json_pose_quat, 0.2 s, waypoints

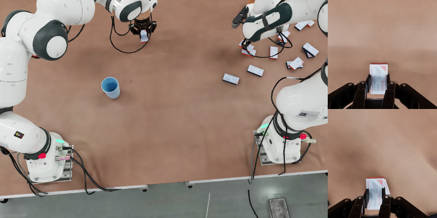R 437 -456 66, 0 0 -100, 74 -67 0, 30. L 544 58 56, 1 1 -100, 7 -100 -1, 35. Camera -277 4 1184, 34 -2 -94, -8 -100 -1
{"right": {"position": [0.437, -0.456, 0.066], "rotation": [0.001, 0.914, 0.406, -0.001], "gripper": 0.030}, "left": {"position": [0.544, 0.058, 0.056], "rotation": [0.005, -0.999, -0.037, -0.007], "gripper": 0.035}}

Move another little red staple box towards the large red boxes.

{"right": {"position": [0.439, -0.409, 0.105], "rotation": [0.001, 0.930, 0.366, -0.001], "gripper": 0.000}, "left": {"position": [0.545, 0.111, 0.094], "rotation": [0.001, -0.999, -0.032, 0.002], "gripper": 0.000}}
